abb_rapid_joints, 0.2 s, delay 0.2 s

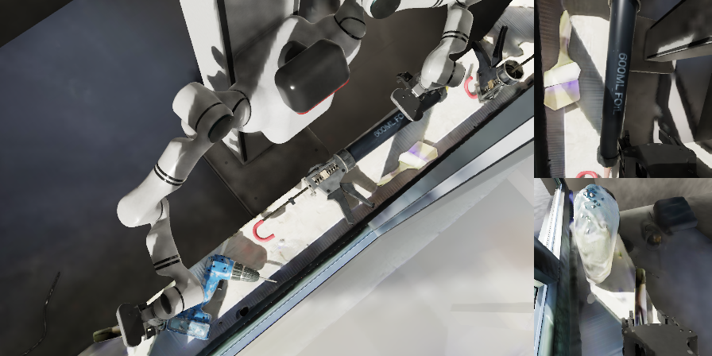R joints 10 77 -90 -62 -152 -82 274, 196 -660 82, -13 -48 -86, -95 30 -2, 51. L joints -25 -67 125 117 109 101 210, 142 342 115, -24 20 -95, -97 -8 23, 63. Camera 373 -369 1495, -19 15 -97, 62 78 0
T_ROB_R: MoveAbsJ [10.1,77.2,-90.1,-61.6,-152.0,-82.2,274.0], vmax, fine, tool0;
T_ROB_R: g_MoveTo 51.1;
T_ROB_L: MoveAbsJ [-24.7,-67.3,125.1,117.2,109.2,101.3,210.2], vmax, fine, tool0;
T_ROB_L: g_MoveTo 62.7;

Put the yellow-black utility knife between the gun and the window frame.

T_ROB_R: MoveAbsJ [15.8,80.8,-90.9,-33.8,-152.1,-62.0,265.3], vmax, fine, tool0;
T_ROB_R: g_MoveTo 51.4;
T_ROB_L: g_MoveTo 64.2;
